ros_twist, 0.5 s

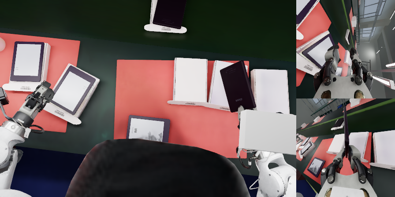R 348 -296 140, 88 41 -24, 30 -87 -38, 9. L 334 352 168, 91 -30 -28, 20 -27 94, 31. Camera 184 0 1004, 18 2 -98, 12 -99 0

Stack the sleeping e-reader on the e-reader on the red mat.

right_twist: {linear: {x: 0.000, y: 0.000, z: 0.000}, angular: {x: -1.81, y: -0.85, z: 0.47}}
right_gripper: {position: 0.000}
left_twist: {linear: {x: -0.012, y: -0.103, z: 0.009}, angular: {x: -0.05, y: -0.18, z: -0.54}}
left_gripper: {position: 0.032}
